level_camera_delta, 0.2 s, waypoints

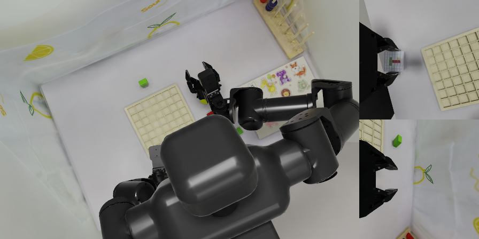R 59 1333 232, -36 58 73, 90 0 45, 58. L -60 1410 -160, 1 100 0, 99 -1 14, 62. Camera 1453, 0 100 4, 100 0 0

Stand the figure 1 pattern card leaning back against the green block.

R500500500500500500501 L497496517508498501494
